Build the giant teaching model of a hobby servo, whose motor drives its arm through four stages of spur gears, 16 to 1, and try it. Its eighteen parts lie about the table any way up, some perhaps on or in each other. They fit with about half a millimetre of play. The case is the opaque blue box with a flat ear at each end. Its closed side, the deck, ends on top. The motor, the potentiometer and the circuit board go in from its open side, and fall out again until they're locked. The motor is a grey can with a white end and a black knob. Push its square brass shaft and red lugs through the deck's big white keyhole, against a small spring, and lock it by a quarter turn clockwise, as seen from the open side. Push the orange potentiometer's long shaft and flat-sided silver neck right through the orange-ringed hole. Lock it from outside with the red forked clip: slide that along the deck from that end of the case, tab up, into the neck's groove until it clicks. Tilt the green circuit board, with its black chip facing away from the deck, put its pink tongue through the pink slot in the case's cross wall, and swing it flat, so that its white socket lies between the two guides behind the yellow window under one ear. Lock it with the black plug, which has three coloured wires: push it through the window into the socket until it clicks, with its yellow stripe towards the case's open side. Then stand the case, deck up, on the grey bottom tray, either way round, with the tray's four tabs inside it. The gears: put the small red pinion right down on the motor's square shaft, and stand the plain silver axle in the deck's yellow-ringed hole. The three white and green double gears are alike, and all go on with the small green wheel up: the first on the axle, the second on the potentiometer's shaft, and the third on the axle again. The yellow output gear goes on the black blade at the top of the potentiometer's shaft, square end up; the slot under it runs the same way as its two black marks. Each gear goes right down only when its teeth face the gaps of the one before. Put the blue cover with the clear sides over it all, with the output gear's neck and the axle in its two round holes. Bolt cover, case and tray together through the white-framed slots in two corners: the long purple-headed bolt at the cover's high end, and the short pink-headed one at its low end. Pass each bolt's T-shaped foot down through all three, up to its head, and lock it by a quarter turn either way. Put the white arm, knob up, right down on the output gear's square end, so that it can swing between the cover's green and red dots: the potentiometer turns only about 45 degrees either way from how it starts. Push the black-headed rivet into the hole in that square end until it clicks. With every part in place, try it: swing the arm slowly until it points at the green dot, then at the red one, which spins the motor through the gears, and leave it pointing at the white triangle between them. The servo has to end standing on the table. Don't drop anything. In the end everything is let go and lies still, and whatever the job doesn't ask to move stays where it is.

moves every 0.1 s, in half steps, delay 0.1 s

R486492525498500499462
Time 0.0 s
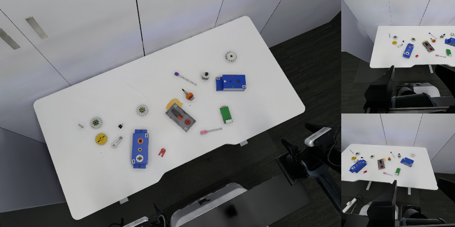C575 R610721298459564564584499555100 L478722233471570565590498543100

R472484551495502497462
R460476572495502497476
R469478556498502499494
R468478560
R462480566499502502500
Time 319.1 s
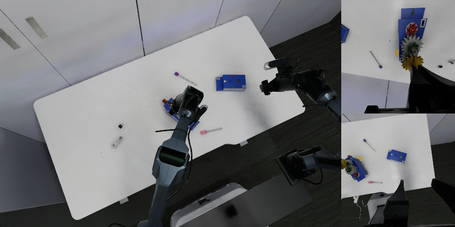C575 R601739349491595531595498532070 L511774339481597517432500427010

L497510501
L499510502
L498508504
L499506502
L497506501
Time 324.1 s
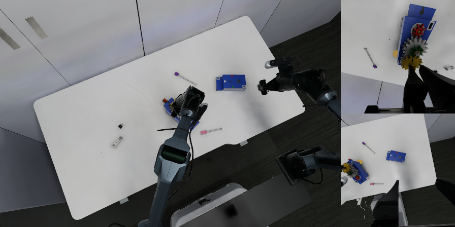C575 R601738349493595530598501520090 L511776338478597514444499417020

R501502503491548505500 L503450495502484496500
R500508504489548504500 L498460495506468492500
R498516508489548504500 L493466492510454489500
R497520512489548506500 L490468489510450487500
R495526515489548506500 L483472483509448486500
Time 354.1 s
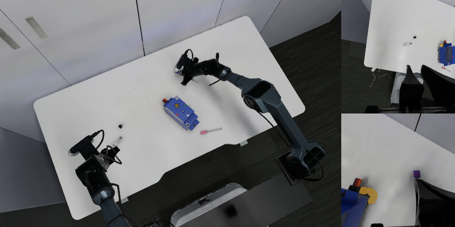C575 R516791384452584523540498592003 L445738277496598521575489565029

R503418466504472497497 L537504520491480467500
R502422459504470497497 L541506521491480467500
R498426448504470497497 L547510527491480467500
R497430437504468497497 L554512532492480465500
R497440437504470497497 L551512533491482467500
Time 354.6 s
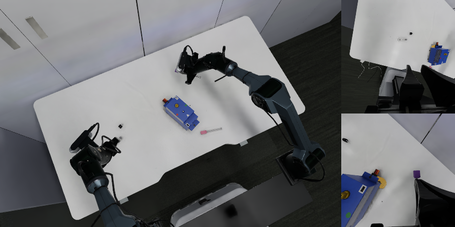C575 R517776377450585515521494598003 L451739282511598518562479576029

R494452424504466497497 L556514537491480467500
R493462417504466497497 L558516541491480467500
R495470420504468497497 L557516538491482467500
R493480415504468497497 L558516541491482467500
R494486413503468499497 L562518542491482467500
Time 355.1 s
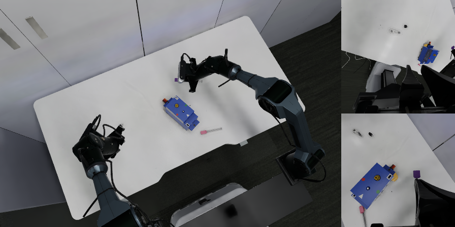C575 R516769362450587506498491600003 L459742291527595516547472584029

R494492418503470499497 L560518541490482469500
R493494415503470499497 L564520543491482467500
R493496415505470498497 L566520547492480465500
R493496421507472499497 L564520543491482467500
R492488423506470501497 L566520547491482467500
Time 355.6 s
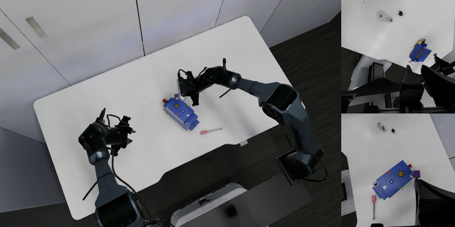C575 R515769344453588496475491597003 L470747300542589517529469590029

R493478421506468501497 L568522552492480465500
R494476433506472501497 L560520546493482468500
R496482456504482502497 L561522549491480467500
R500490480502492501497 L563524554492478465500
R503496493 L556520546494482471500
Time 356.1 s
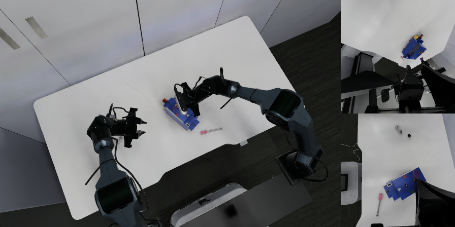C575 R513766333453588492460488591003 L481752310557580519511470595029

R504496497 L559520550495480469500
R503496499 L561522553494478466500
R503496499 L550518543493482472500
R503496499 L551518542492480470500
L548516538492480470500
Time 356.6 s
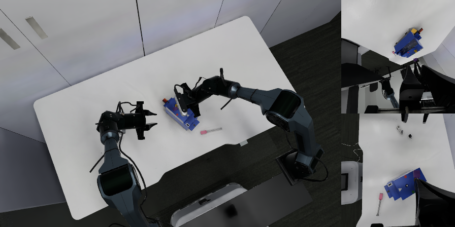C575 R514766333453588492460488591003 L490757319568569524493473596029

L544514534495482473500
L541512530495482473500
L536510528495484473500
L533510524494486475500
L530508521495488478500
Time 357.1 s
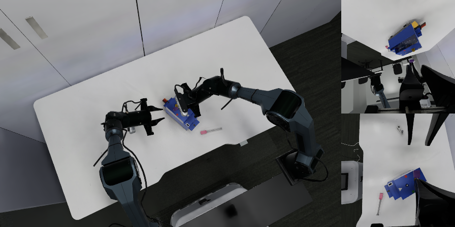C575 R514766333453588492460487591003 L497761325575559531477480595029

L524502511499492484500
L522498510499492484500
L521500508497492483500
L524506505496490480500
L527508504494490480500
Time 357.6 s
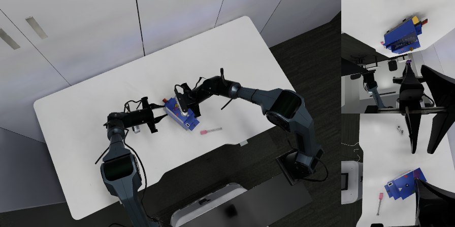C575 R514766333453588492460487591003 L499761328577553536468483593029

L528506502494492480500
L522504499496496485500
L518502495497498488500
L515500492498500490500
L515498492499502493500
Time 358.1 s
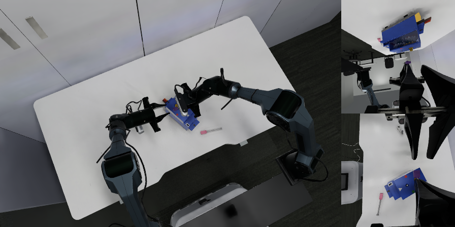C575 R514766333453588492460487591003 L501763329578548539463487592029

L514498489499502493500
L514498489499502493500
L513498491498502495500
L509496495
L505498498
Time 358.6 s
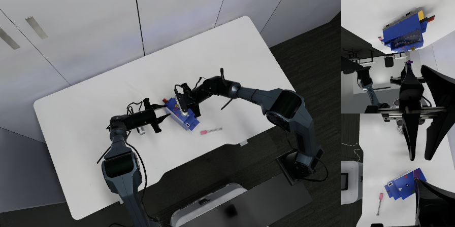C575 R514766333453588492460487591003 L502763328580547538463488592029

hold
hold
hold
L513506506
L522512510
L527516513
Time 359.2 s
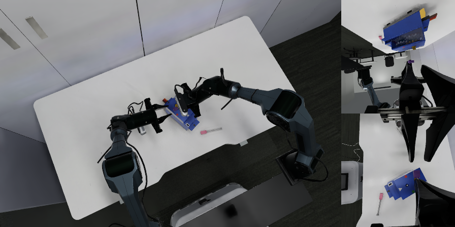C575 R514766333453588492460487591003 L504763328581546537464489592029

L519516516500498500500
L511512519
L506510520503496504500
L506508520503496504500
L506510520504496506500
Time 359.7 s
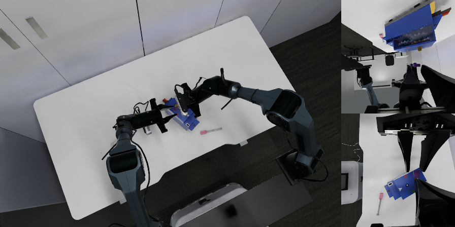C575 R514766333453588492460488591003 L509765329582545537463491593029

L509510519504498506500
L508510517504498506500
R495498496 L507510514
R494498495 L503508512
R494498493 L503508512
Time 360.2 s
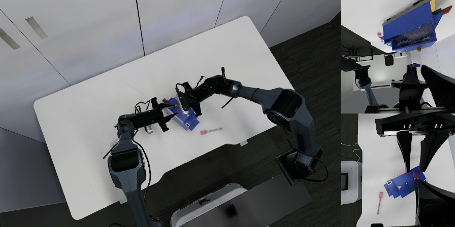C575 R515766334454588492461488591003 L510766330581545538463490592029

R494498493 L503508512
R494498493 L504508511
R494498493 L502508510
R493498490 L501506507
R493496490 L502504505
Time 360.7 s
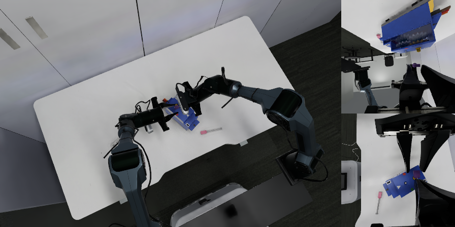C575 R515766335454588493461487591003 L510766331581545538463489592029

R493496490 L501504503
R494496489 L501504503
R493496490 L501502503
R495496491 L501502503
R495496491 L501504503
R495496491 L501502503
R495496491 L501502503
R495496491 L501502503
R495496491 L501502503
R495496491 L501502503
R495496491 L501502503
R495496491 L501502503
R495496491 L501502503500500500471
R495496491 L501502503500500500471
R495494497 L504502500498500499485
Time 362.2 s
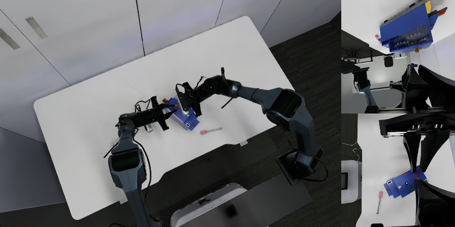C575 R515767335454588493462487591003 L509766332580546539462488592000

R495496491 L504502500
R494496493 L504502500
R494496493 L505502498
R494496493 L504502500
R494496493 L504502500
R496496494 L504502500
R494496493 L505502498
R494496493 L505502498
R494496493 L504502500
R494496493 L504502500
R494496493 L505502498
R494496493 L505502498
R496496494 L504502500
R496496494 L504502500
R494496493 L504502500
R494496493 L504502500
R496496494 L495498496500500500531
R496496494 L488494492500500500531
R495494496 L483492490498500499522
R496494509 L488492488
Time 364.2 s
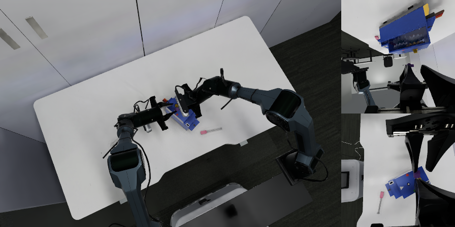C575 R515767332455589491458488590003 L508766332579546540461488591031

R499494513 L487490485
R499494513 L485488484
R500496513 L482486483
R503498512 L481486480
R506500511 L481488480
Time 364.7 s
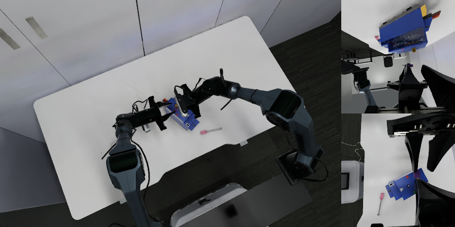C575 R514766332454588490459488590003 L506765332579546540461487591031

R508504511 L484492482
R508506511 L489492481
R509508509 L491492482
R509508509 L491492482
R509508509 L491492482
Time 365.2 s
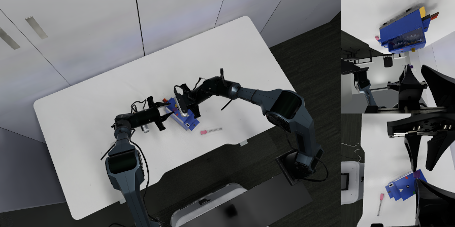C575 R513765332453588491459488590003 L506765331579547540461488591031

R507508508 L493490488
R506508505 L494488495
R506508505 L495492497
R506508505 L498496499
R505508504
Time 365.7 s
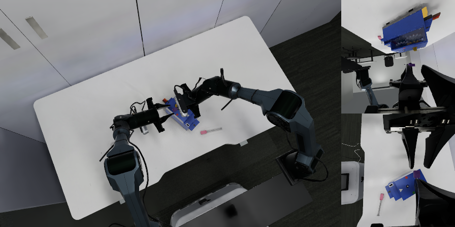C575 R513765332453588491460488591003 L505764329580546538462489592031

R504506502
R503506499
R503506499
R503504499
R503504499
R503504499
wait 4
L507504503
L515506505500502500500
L519508507
L519510507
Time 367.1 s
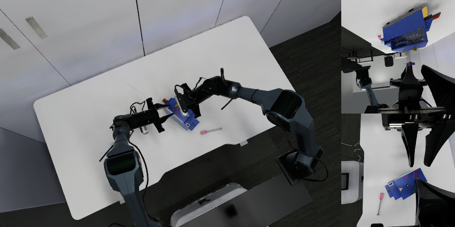C575 R514766332453588491460488591003 L506764329580546538463489592031

L520512509
L518514513503500499500
L517514515
L517514517
L512510517
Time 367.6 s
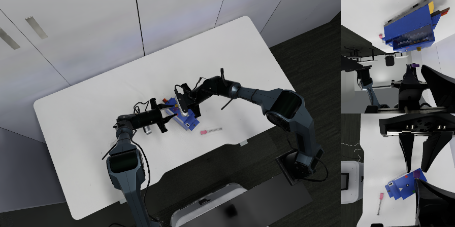C575 R514766332453588491460488591003 L509765329582545537464490593031

L507508514
L503508512
L501508512
L501508512
L501508512
L502506510
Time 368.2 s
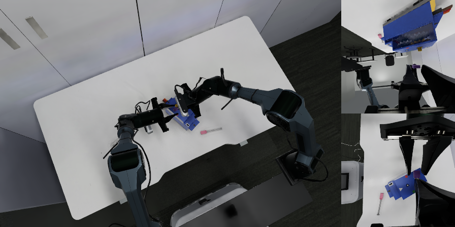C575 R514766332453588491460488591003 L510766330581545537464489593031

L501504507
hold
hold
hold
hold
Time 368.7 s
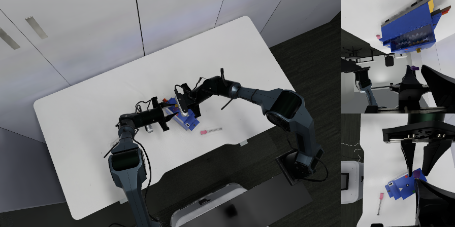C575 R514766332453588491460488591003 L510767331581545538463489592031

L500500500500500500470
L501500498500500500470
L501500498498500499484
L501500498498500499487
L501500498498500499487
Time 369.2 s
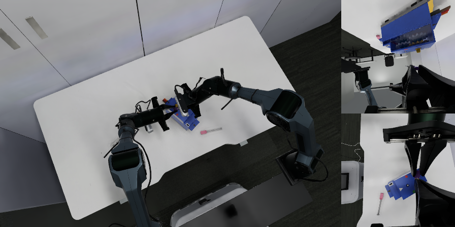C575 R514766332453588491460488591003 L510767331581545538463489592014

L501500498500500500487
hold
hold
hold
hold
R500500500500500500514
R500500500500500500514
R498500499500500500510
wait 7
R512480503
R523462508
R532446508
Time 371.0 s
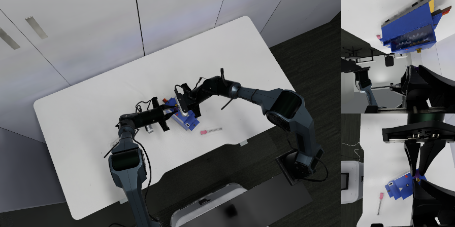C575 R515764333453588492460487591015 L510767331581545538463489592014

R534438507
R555446506 L499494502508508506490
R574458508 L499488502516514512490
R575470509 L499486502519516516490
R577472510 L498482504522518519490
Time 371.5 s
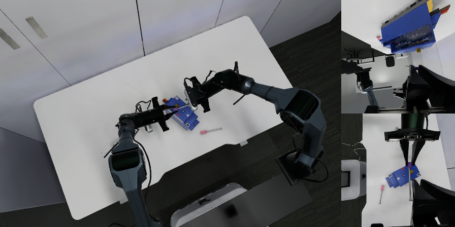C575 R525755337453588493461486591015 L510766331581546537467483593014

R578470508 L500480504526520521490
R571470504 L499482506524520520490
R572470507 L499482506526520521490
R576468507 L498480508526520521490
R571472504 L498482508524520520490
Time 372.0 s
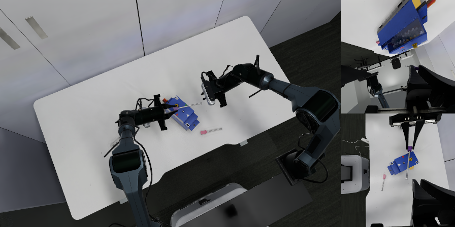C575 R539751340454588494461486591015 L510764331580550534480469593014

R573470505 L498480508526520521490
R575470504496498500500 L498480508527520522490
R570470502 L498482508526520521490
R572470503 L499482511526520521490
R578470503 L499480513525520523490
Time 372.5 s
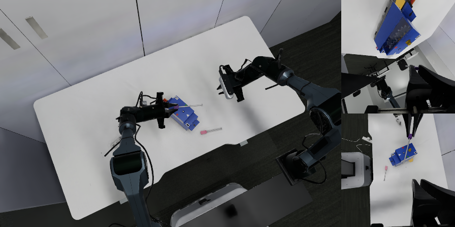C575 R555745345453588494462487592015 L510760332578554532497452588014

R573474504 L497480512524518520490
R548482496498494499500 L497478512528522524490
R522490490498494499500 L498476514532524526490
R507494486497494501500 L499474517535528530490
R504494486 L499474517535528530490
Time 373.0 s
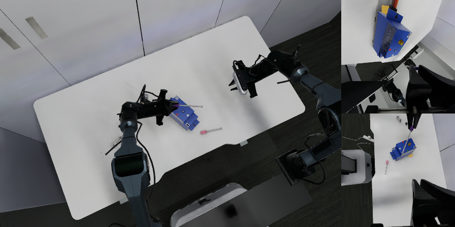C575 R563742347454588494462486591015 L511757334575559530517438577014

R504496486 L498474519537528530490
R503494488 L498474519537528530490
R501496489 L497474521537528530490
R501496494 L495472520537528530490
R499498497 L497472521537528530490
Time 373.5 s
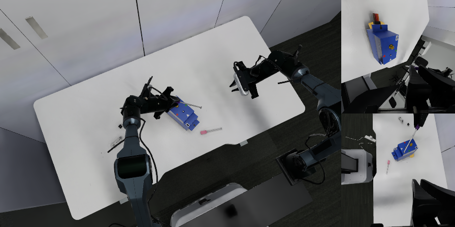C575 R564742345454588492460487591015 L511753336570565530542429556014

L496474522537528530490
L496474522535528530490
L496474522534528531490
L496474522534528531490
L495474524536528532490
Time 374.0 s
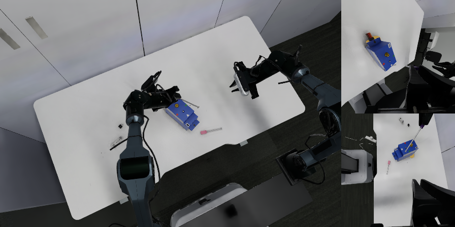C575 R564742345453588492460488591015 L512749339565570530563429531014

L495474524536530532490
L495476524536530532490
L495476524534530531490
L495476524534528531490
L494478526533528533490
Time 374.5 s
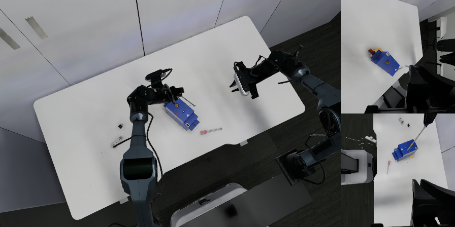C575 R564742345453588492460488591015 L512747342558575531578438502014

L494480526533530533490
L494480526533530533490
L493482523531530532490
L493488523530530534490
L494490522529530533490
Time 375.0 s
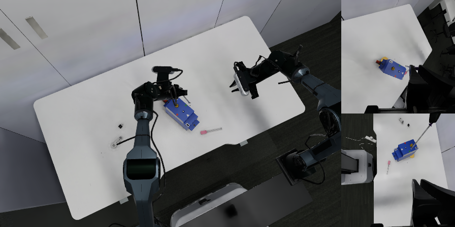C575 R564742345453588492460488591015 L512745344551579534586456473014

L494492522529530533490
L494494522526532534490
L494500522526532534490
L492504521526532534490
L494512517521532534490
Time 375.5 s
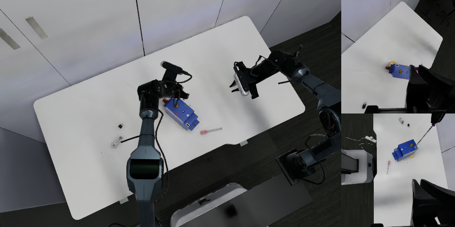C575 R564742345453588492460488591015 L512744346543583536583480448014

L494514517521532534490
L493516514516524527490
L493516514511514519490
L493516514508508511490
L494518513507504508490
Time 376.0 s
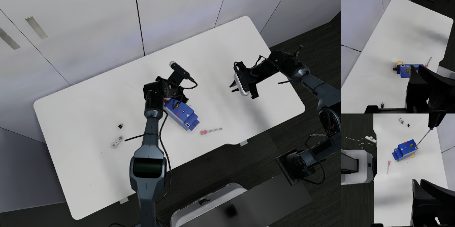C575 R564742345453588492460488591015 L512748347536586536575495435014

L494518513507504508490
L493516510506502507490
L497514507504502506490
L495510506
L495506506
